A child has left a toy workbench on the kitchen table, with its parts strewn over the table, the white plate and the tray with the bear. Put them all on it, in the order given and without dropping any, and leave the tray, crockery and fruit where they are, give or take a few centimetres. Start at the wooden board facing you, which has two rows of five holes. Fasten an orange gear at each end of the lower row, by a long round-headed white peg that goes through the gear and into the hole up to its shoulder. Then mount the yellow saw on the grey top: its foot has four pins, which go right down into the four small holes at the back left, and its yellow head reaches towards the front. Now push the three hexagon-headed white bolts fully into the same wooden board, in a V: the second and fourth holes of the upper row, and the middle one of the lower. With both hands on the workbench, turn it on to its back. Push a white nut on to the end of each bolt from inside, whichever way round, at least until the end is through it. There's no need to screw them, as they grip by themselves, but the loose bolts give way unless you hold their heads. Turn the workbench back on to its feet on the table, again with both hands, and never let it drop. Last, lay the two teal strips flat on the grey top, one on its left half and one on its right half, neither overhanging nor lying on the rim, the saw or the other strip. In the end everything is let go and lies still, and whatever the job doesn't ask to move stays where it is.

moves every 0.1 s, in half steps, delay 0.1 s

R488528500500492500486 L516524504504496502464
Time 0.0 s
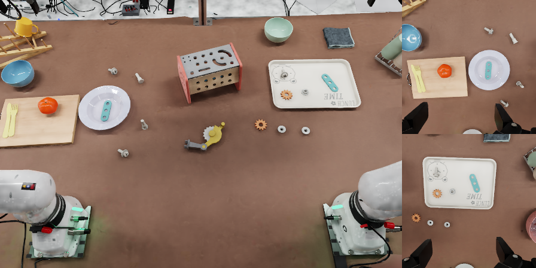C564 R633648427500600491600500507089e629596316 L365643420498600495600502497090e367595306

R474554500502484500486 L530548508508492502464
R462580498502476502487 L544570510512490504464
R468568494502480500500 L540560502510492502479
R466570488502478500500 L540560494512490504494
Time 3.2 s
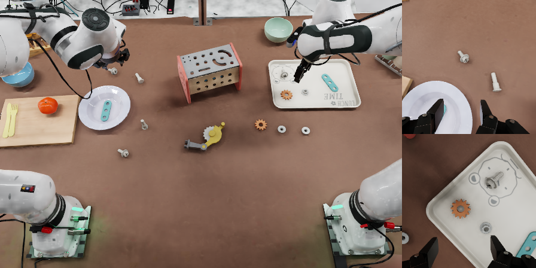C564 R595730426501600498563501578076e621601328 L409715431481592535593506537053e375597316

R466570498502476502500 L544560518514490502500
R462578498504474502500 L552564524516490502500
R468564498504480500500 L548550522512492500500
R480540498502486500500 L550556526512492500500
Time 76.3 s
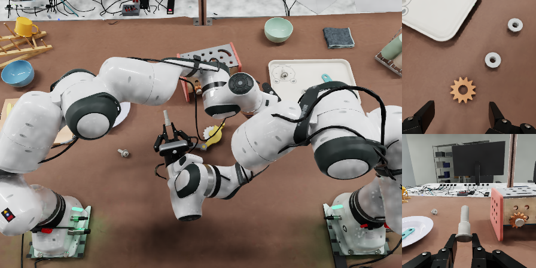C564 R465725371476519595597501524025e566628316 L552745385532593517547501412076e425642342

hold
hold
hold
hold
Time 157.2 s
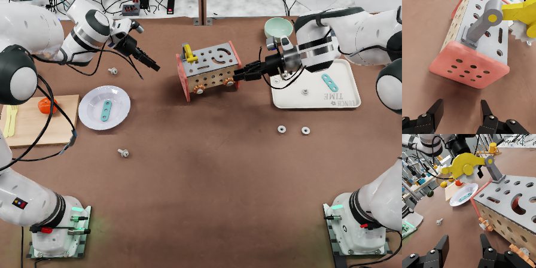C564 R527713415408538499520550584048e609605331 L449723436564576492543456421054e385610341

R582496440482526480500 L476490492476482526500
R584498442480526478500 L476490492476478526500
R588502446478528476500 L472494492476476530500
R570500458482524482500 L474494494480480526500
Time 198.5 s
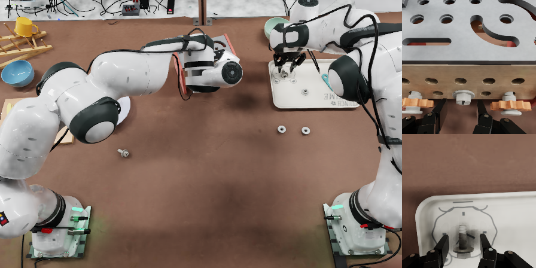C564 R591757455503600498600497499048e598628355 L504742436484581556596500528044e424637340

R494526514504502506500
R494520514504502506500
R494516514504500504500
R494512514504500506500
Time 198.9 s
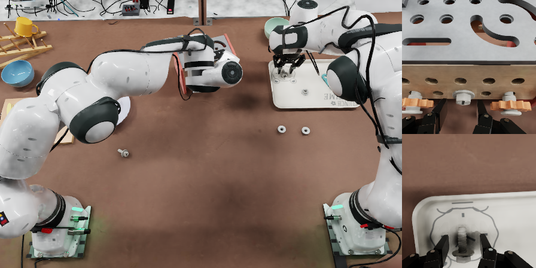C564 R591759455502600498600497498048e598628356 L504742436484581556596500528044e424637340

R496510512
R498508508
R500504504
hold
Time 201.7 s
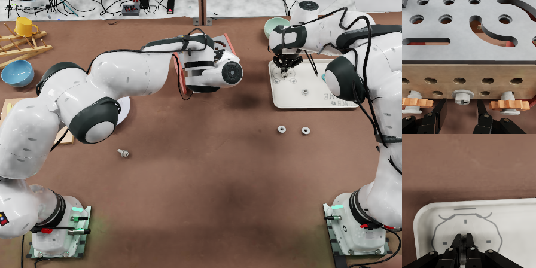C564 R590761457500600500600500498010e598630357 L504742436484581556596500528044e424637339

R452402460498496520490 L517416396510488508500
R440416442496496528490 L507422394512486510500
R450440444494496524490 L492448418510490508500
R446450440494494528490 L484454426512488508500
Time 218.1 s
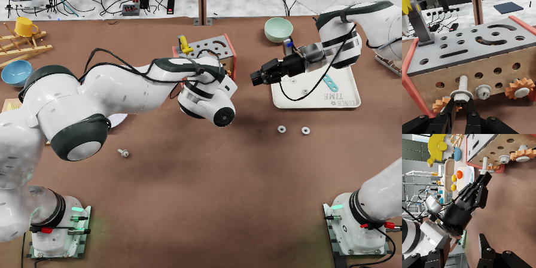C564 R541706405407532482530594514045e620602331 L497732427483556581598516509019e424626326

L492508498500502494490
L490506498500502494490
L490506498500502494490
L490504498500502494490
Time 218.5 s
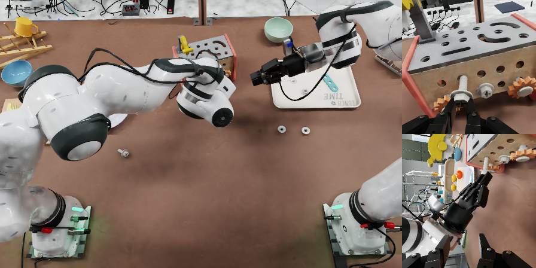C564 R541706405407532482530594514045e620602331 L496734427483556581598516510019e424626326

L490504498500502494490
L490502498500502494490
L492500498496500494490
L494498500494498494490
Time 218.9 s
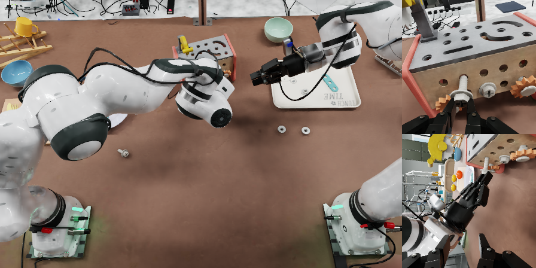C564 R541706405407532482530594514045e620602331 L495734428483556581598516510019e424626326

L496496500490496494490
L498496502488494494490
L500498502484494496490
L500498504482492496490
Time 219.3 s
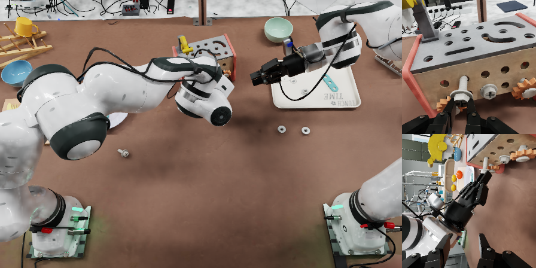C564 R541706405407532482530594514045e620602331 L494734428482557580598515511019e424625326

L500500504486494496490
L500502502488494496490
L500504500492496496490
L500504498492496498490
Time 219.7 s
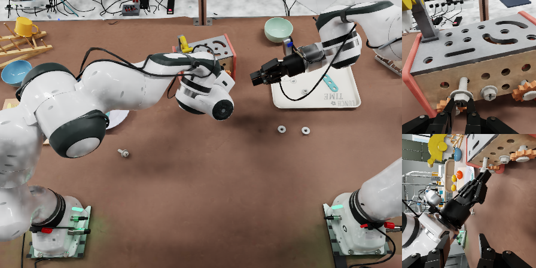C564 R541706405407532482530594514045e620602331 L494733429481560578598515512019e423625327

L500504498494498498490
L500504498494498498490
L500502500494498498490
hold
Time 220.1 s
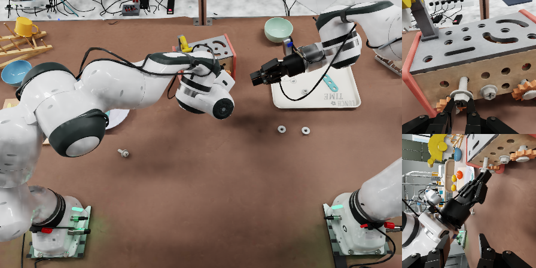C564 R541706405407532482530594514045e620602331 L494734429481561577598515512019e423625328

hold
hold
hold
hold
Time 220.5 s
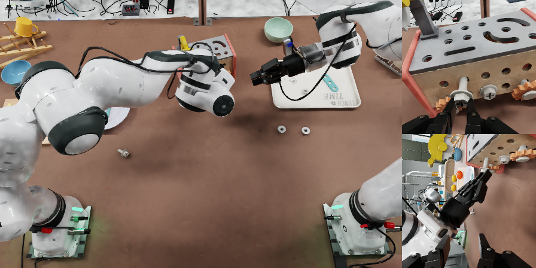C564 R541706405407532482530594514045e620602331 L494734429481563575598514513019e422625328

hold
L500498500498496500490
L502498502494492500490
L504496506492486502490
L504496512490484502490
L506500518490478504490
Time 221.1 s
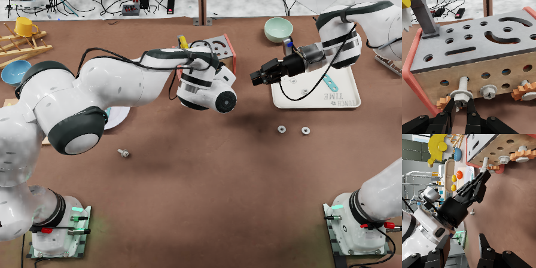C564 R541706405407532482530594514045e620602331 L494732428478566572598515516019e422625329

L510504524490476504490
L510508530494480504490
L510510536498486502490
L508512538500492502490
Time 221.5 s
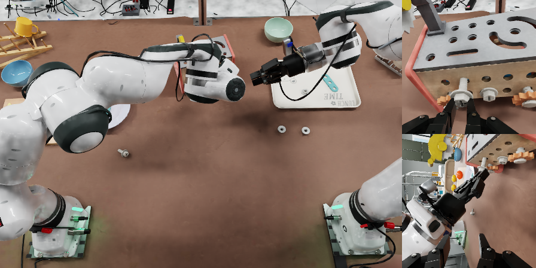C564 R541706405407532482530594514045e620602331 L494732429470570565595517525019e424628331

L508512536
L508510528
L508510526
L508510524
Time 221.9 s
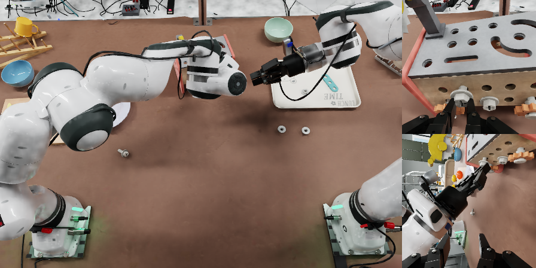C564 R541706405407532482530594514045e620602331 L493732433468570564594518527019e425631333

L508510524
L510508520
L510508516
L512506514
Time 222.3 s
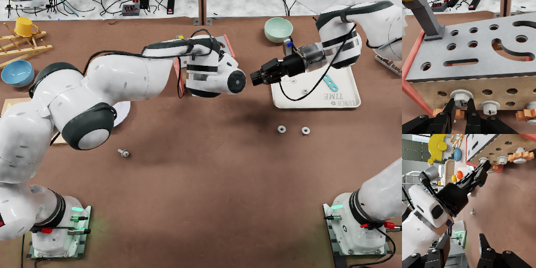C564 R541706405407532482530594514045e620602331 L493733435468570563594518528019e425632334

L512506512
L512506512
L512506512
L510506510
L508506508
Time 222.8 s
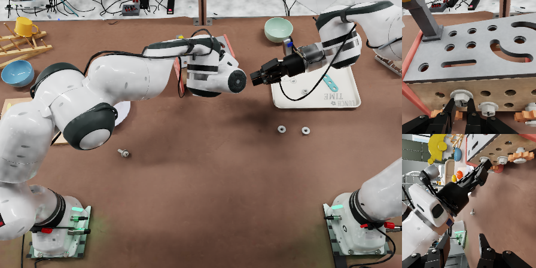C564 R541706405407532482530594514045e620602331 L493733435468570564594518528019e425632334

L506504504
L506502502
L504500502
hold
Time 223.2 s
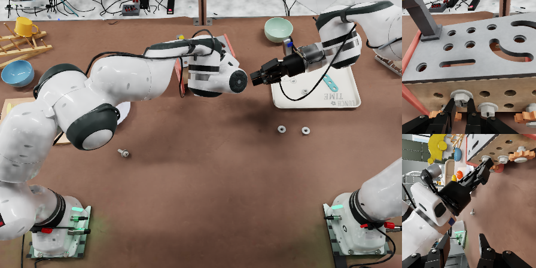C564 R541706405407532482530594514045e620602331 L494734436467570564594518528019e426634335

hold
hold
L502498500502502500525
L502498500502502500525
L502498500502502500525
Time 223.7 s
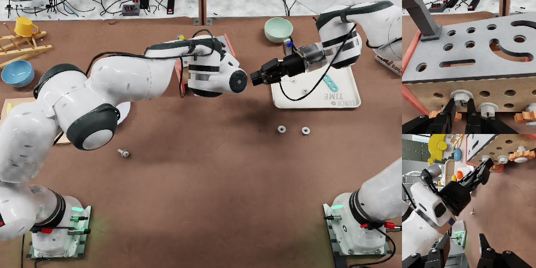C564 R541706405407532482530594514045e620602331 L494734436468570564594518528023e426634335

L500498500502500500518
L498498500502500500506
hold
hold
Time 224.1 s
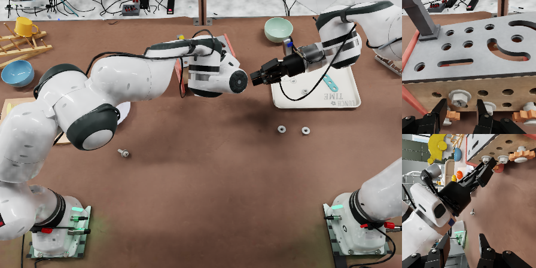C564 R541706405407532482530594514045e620602331 L494734436468570564594518528044e426634335

hold
hold
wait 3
R500506470498496494509 L504484478
R498512440498494490509 L514470456
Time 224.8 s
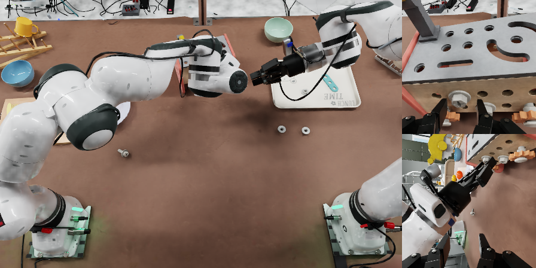C564 R541706405407532482530594514045e620602331 L495734436468570564595518527044e426634334

R498516412496490486508 L520454438
R500512416498490486500 L514454442
R504508406498490484500 L510456430
R507508400498488482500 L504464422
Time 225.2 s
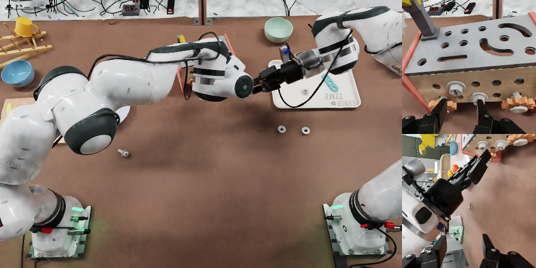C564 R539709397409535480533593513054e620601328 L499729430469568566595517527044e427632331

R509512390496486480500 L502470410
R508508408498488484500 L496478422494496502500
R508510406498488484500 L488470442494496502500
R511512404498488482500 L482464464494496500500
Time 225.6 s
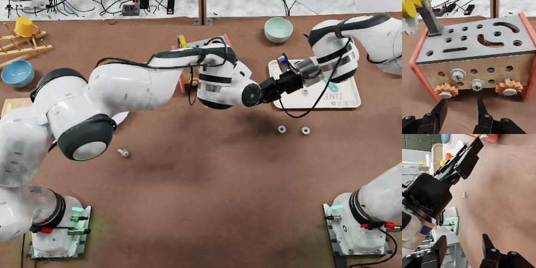C564 R538711385412541475539591513054e620598321 L503726421469568567595517527044e427629327

R509514392496486480500 L478456476494496500500
R508510410498488482500 L476464480492496500500
R506510408500488482500 L470470504492496500500
R504510406502488480500 L464478530490498502500
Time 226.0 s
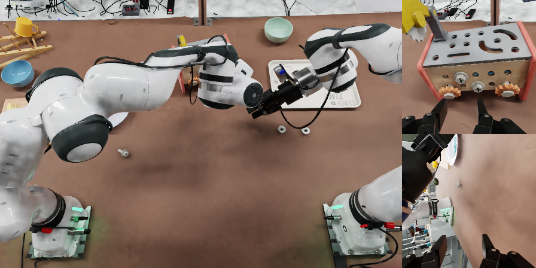C564 R538714374416545471543589512054e621597316 L503721420469567568595516527044e426627326

R503514396500486476500 L458482554490498502500
R504510412502486480500 L464486550490500502500
R502510412502486480500 L478490532490500500500
R502512410502486478500 L492492510492502500500
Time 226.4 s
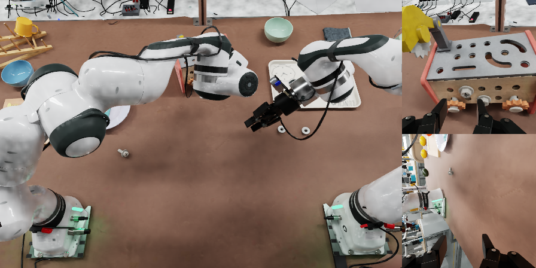C564 R536716361422552466551585514054e623595308 L498718427468567567594517529044e424626328

R501516402502486476500 L500494494492502500500
R502512418504488478500 L504494488492502500500
R500512416506486478500 L502494490492502500500
R496512416506486476500 L502494490492502500500
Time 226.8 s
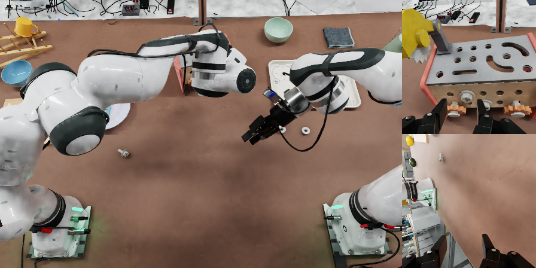C564 R534719349428559463557580516054e624595302 L498718429468567567594517529044e423626329

R492514408506484472500 L500494490492500500500
R496512424506486476500 L500496492494500500500
R490512426508486476500 L498498494
R486516426510486474500 L498502498
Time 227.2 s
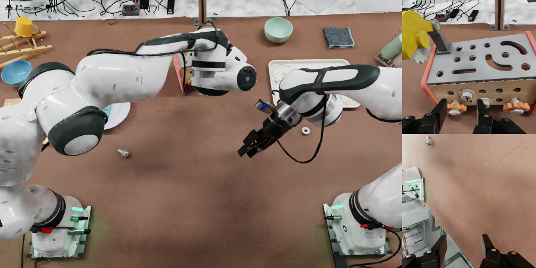C564 R531722338436565460564574519054e624594297 L498717428468569565595518527044e423626329

R480520418512484470500 L498504498
R486514434510486474500 L496504500
R474514440514484474500 L496504500
R460512448518484472500 L498504500
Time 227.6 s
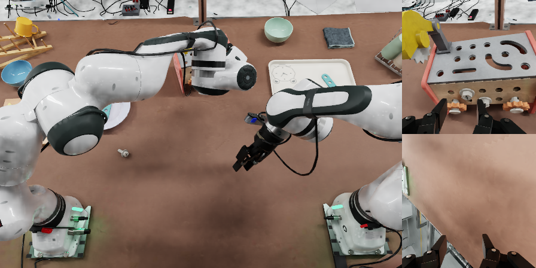C564 R527725326448575459572564526054e624595294 L498717428468569565595518527044e423625328

R452512452518484472500 L498504500
R432516456522482470500 L498504500
R420524462524480470500 L498504500
R420526472520482474500
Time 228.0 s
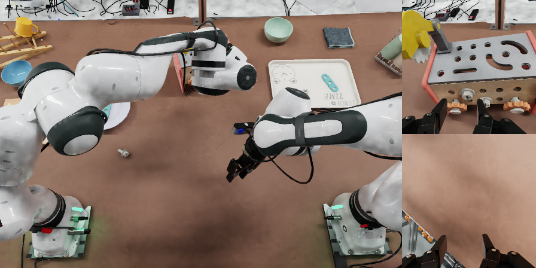C564 R521726319462586465579550537054e622595292 L498717428468569565594518527044e423625328

R408530484520484478500
R402532495522484478500
R400530503522486480500
R394528509522486484500
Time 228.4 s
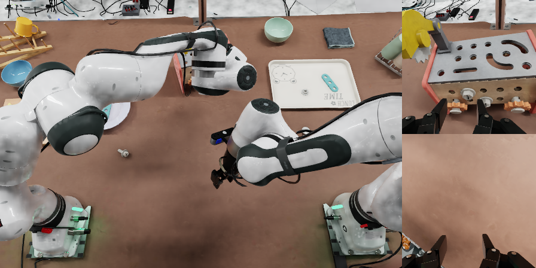C564 R511729316476594475581534548054e613596298 L498717428468569565594518528044e423626329

R390526517522486488500
R388526523524484490500
R412520520516488494500
R414520528516488496500
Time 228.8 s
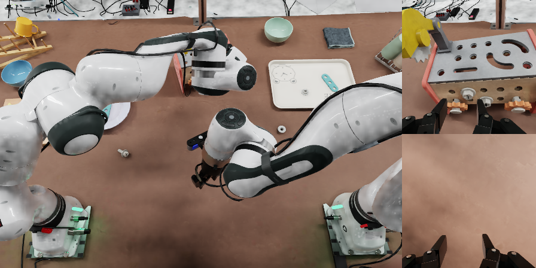C564 R497732318483598487580521556054e603599307 L498717428468569564594518528044e423626329

R414520538520488496500
R406518546524488496500
R422516534518490496500e440540544
R422520536518488496500e438544542
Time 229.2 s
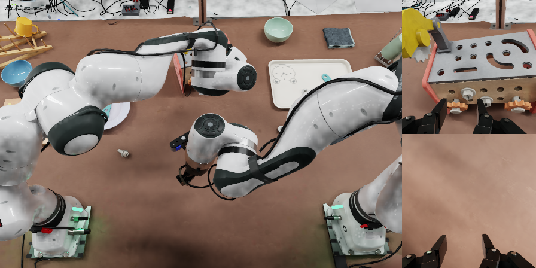C564 R485733322483599496577515562054e594604313 L498717428468569564594518528044e423626329

R422520546520488496500
R414520554522488498500
R428518544518490498500
R424520544518490500500
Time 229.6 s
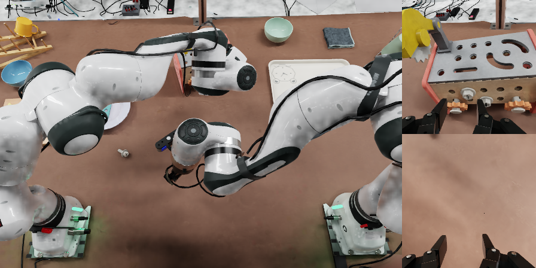C564 R475735327482598504574511567054e587609317 L498717428468569564594518528044e423626329

R422520550520490500500
R414520558524488502500
R428518550520490500500
R424520550518490502500
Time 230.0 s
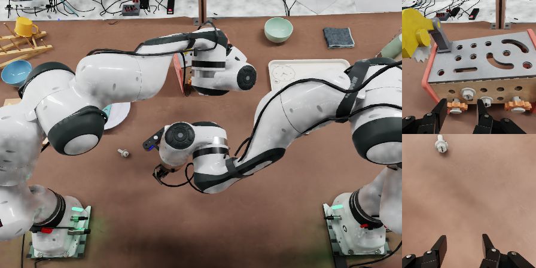C564 R465736332479597510571507570054e581613318 L498717428468569564594518528044e423626329

R420522552520488504500
R412522560522488506500
R426520550518490506500
R420524548516490508500
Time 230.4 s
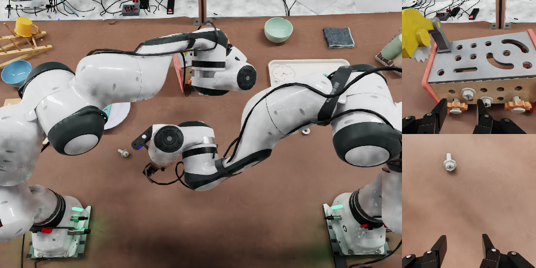C564 R455738337476596517567504575054e575619319 L498717428468569564594518528044e423626329

R412524550516488512500
R406524552518486512500
R420524548516488510500
R426526542514488510500
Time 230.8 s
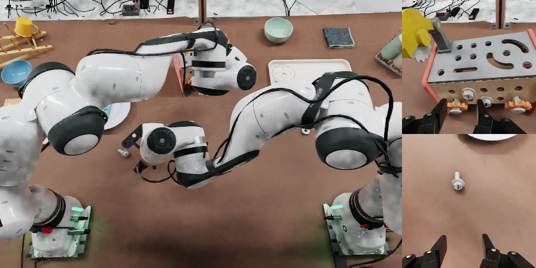C564 R443740342469592522562502578054e569626320 L498717428468569564594518528044e423626329

R434524538512488508500
R440520538512488508500
R448518536512488506500
R454516534512488506500
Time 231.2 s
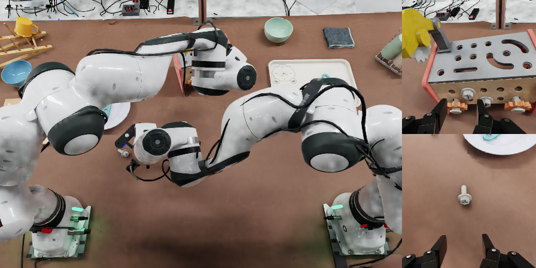C564 R435742345463590524559503580054e564633321 L498717428468569564594518528044e423626329

R462514530512490504500
R466514528510490502500
R470514528510490502500
R472512528510490502500
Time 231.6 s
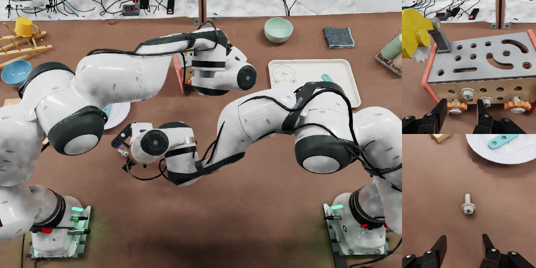C564 R431743346461589524557503582054e562636321 L498717428468569564594518528044e423626329

R472514528510492502500
R478514526508492502500
R482512524508494500500
R488512522508494500500
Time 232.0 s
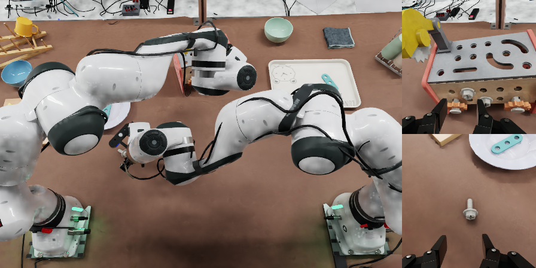C564 R428743347458588525556503583054e561638322 L498717428468569564594518528044e423626329

R492510522508494500500
R492510520508494498500
R494510520508496498500
R494510518506496498500
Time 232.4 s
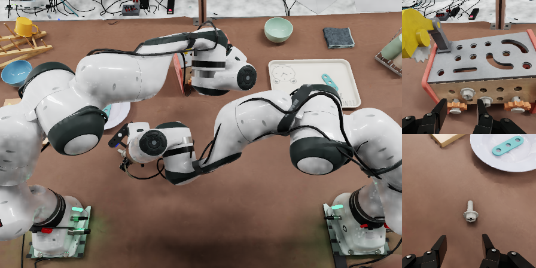C564 R427743348458587525555502584054e561639322 L498717428468569564594518528044e423626329

R498508514
R500504508
R502500504
R504496502
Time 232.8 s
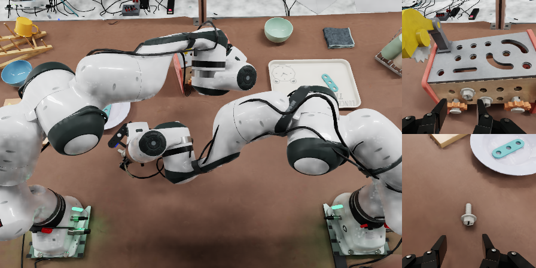C564 R426745350458587527553500585054e560641322 L498717428468569564594518528044e423626329

R504496502
R504498500
R504498498
R504498496
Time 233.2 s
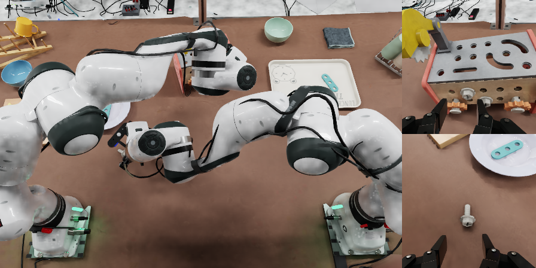C564 R426745350458587527553499585054e560641322 L498717428468569564594518528044e423626329

R504498496
R504498498
R504498498
hold
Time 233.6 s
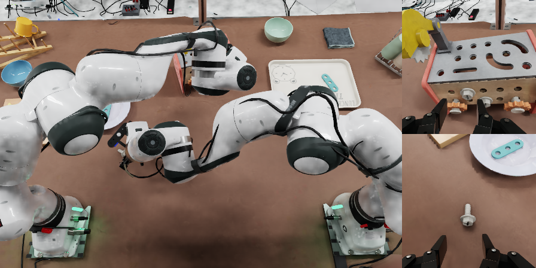C564 R426745350458587527553500585054e560641323 L498717428468569565594518528044e423626329

hold
R504500498
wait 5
R494522508
R484542516
R482544518500502500500
R472552522
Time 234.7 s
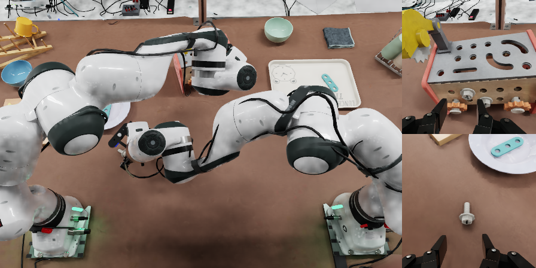C564 R427746350459587527553499585054e560642323 L498717428468569565594518528044e423626329

R464552524
R460544522
R460540520
R462536518
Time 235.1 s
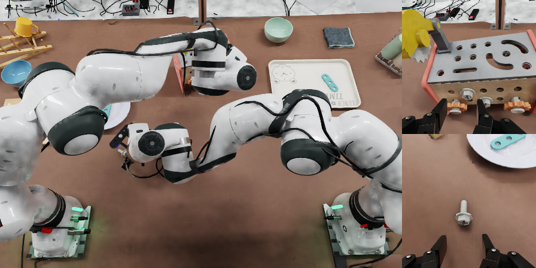C564 R426752352460588526554499584054e558647324 L498717428468569565594518528044e423626329

R464532516
R468524512
R470522510
R470522508
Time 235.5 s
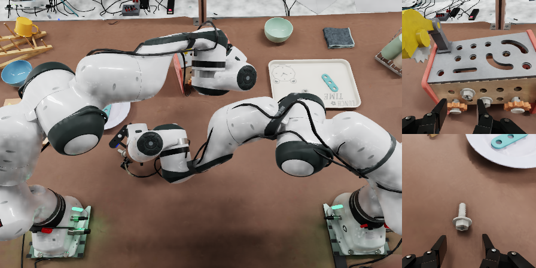C564 R424756354460587527554499584054e556652325 L498717428468569565594518528044e423626329

R470524508
R470526506
R472524504
R474520500
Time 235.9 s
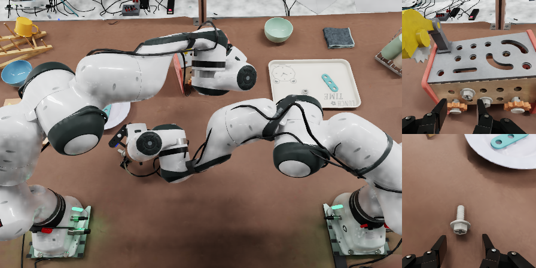C564 R423757355460587527554499584054e556654325 L498717428468569565594518528044e423626329

R476514498
R478510498
R478510496
R480508496
